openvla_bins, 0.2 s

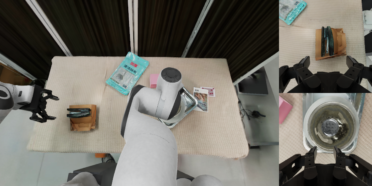R 120 70 805, 4 40 91, 67 67 -32, 40. L -399 73 713, 41 32 85, 4 93 -37, 85. Camera 877, 1 -37 -93

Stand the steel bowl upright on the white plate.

131 115 133 124 131 126 121 128 128 128 128 128 128 254
